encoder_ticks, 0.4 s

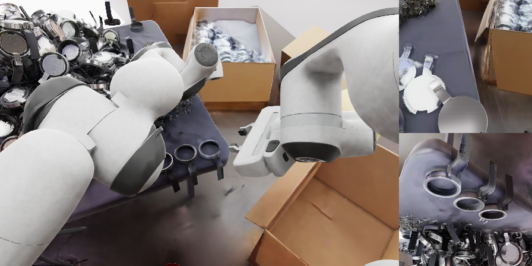R joints -52 -9 69 -153 111 135 84, 421 -116 185, 37 73 -57, -89 46 0, 44. L joints -39 68 27 -66 10 156 -11, 789 24 66, 58 20 -79, 26 -96 -6, 76. Camera 32 -32 696, 62 2 -78, 2 -100 -1
1457,1949,2831,303,3307,3581,2998,44,1606,2825,2356,1296,2162,3823,1922,76

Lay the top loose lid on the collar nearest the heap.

1457,1949,2831,303,3307,3581,2998,45,1602,2790,2344,1252,2157,3829,1907,76
